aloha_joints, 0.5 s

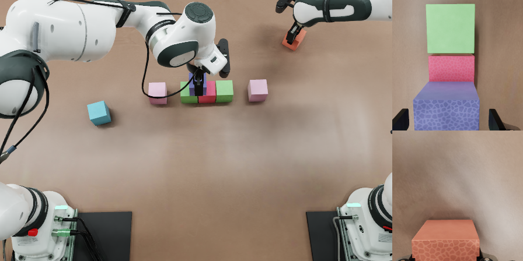R joints -2 43 19 -93 -17 133 -28, 666 -361 33, 0 0 -100, 79 -61 0, 57. L joints -28 34 -25 -101 20 131 26, 427 22 97, 0 1 -100, -100 -1 0, 89. Camera -98 24 1029, 35 1 -94, -1 -100 -1
[-0.490, 0.597, -0.441, -1.758, 0.350, 2.281, 0.450, 0.99, -0.043, 0.758, 0.326, -1.618, -0.302, 2.329, -0.497, 0.64]

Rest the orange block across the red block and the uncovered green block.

[-0.412, 0.457, -0.496, -1.847, 0.296, 2.241, 0.477, 0.99, -0.079, 0.608, 0.408, -1.663, -0.281, 2.217, -0.570, 0.19]
